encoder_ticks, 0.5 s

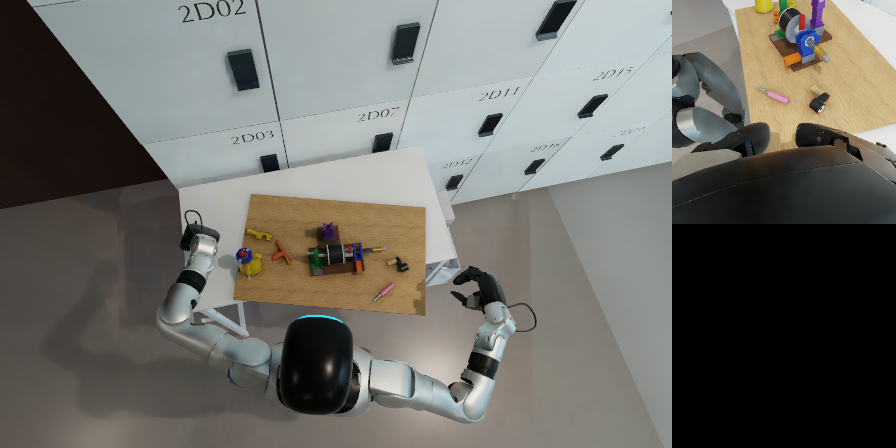R joints 16 -62 -27 1 12 17 38, 237 -318 156, 15 80 -58, 97 -23 -7, 19, tips -26 72 134, -26 97 126, -55 42 57. L joints -53 79 -73 13 23 15 -38, 261 354 106, -55 16 -82, 83 2 -55, 39, tips 28 58 129, 33 108 128, 56 43 50. Camera -14 -21 1181, 36 2 -93, 8 -100 1
2232,1344,1744,2063,2187,2238,2477,19,-26,72,134,-26,97,126,-55,42,57,1443,2945,1217,2193,2306,2215,1612,39,28,58,129,33,108,128,56,43,50

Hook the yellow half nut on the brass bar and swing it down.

2235,1346,1742,2057,2187,2240,2476,26,-26,73,134,-26,97,126,-55,42,57,1428,2773,1257,2221,2533,2458,1660,35,28,57,129,33,108,128,56,43,50
